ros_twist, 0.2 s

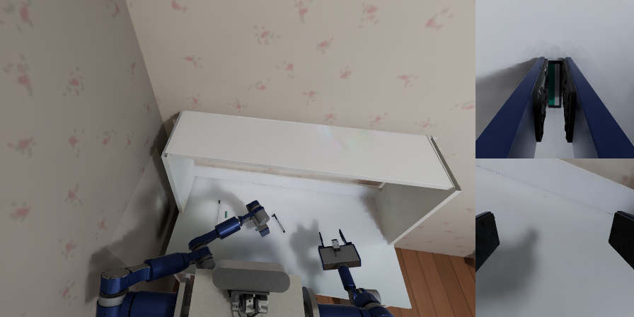R 385 -406 131, 92 -1 -38, 10 -96 27, 86. L 448 -80 14, 10 -18 -98, -88 -48 0, 9. Camera -78 27 1240, 63 3 -78, 6 -100 1

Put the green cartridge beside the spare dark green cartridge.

right_twist: {linear: {x: 0.000, y: 0.000, z: 0.000}, angular: {x: 0.00, y: 0.00, z: 0.00}}
right_gripper: {position: 0.086}
left_twist: {linear: {x: 0.001, y: -0.006, z: 0.000}, angular: {x: -0.02, y: 0.00, z: -0.01}}
left_gripper: {position: 0.000}
